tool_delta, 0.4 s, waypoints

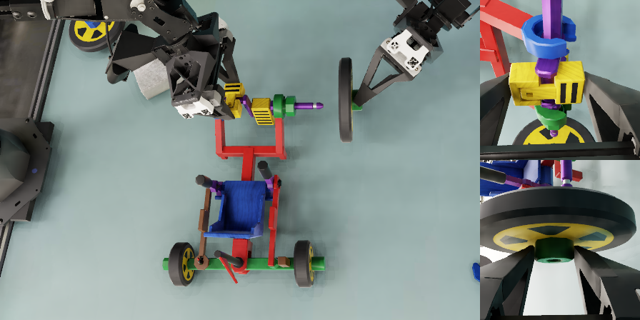R 6 622 337, -78 32 -54, 2 88 48, 29. L -182 601 351, 24 95 -18, 11 16 98, 51. Camera 707, -25 89 37, 96 27 0

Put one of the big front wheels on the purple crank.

R502503513501500501485 L500499501499499499488
